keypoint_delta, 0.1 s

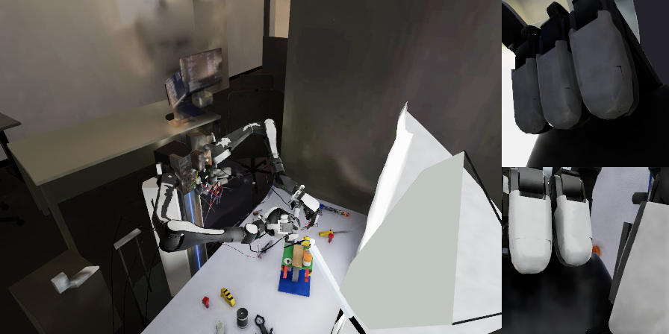R 188 877 900, 76 63 -18, -21 -3 -98, 27, tips 34 101 75, 35 48 79, 22 77 10, 38 76 -3, 52 74 -17. L 246 953 1010, -21 59 -78, 98 9 -20, 28, tips 33 -96 74, 33 -41 76, 21 -71 12, 36 -70 -1, 51 -70 -13. Camera 1092, 0 53 85, 100 0 0

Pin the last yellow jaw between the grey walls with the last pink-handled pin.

R492502501499502505497502494t500499500i500501500 L497512528503507505495514515t500501500i500499500
